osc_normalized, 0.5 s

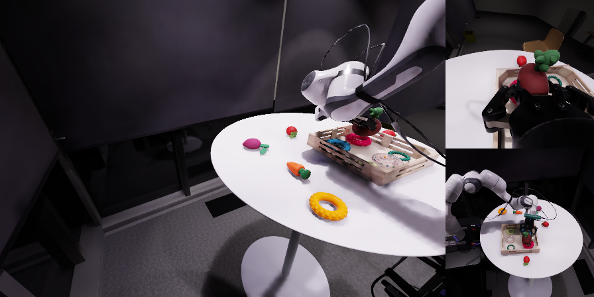R 600 -250 84, -31 -79 -53, -95 30 11, 64. Camera 275 565 378, 77 -40 -49, -47 -88 -3

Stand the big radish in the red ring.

[0.000, 0.005, -0.149, -0.005, 0.010, 0.010, 0.45]
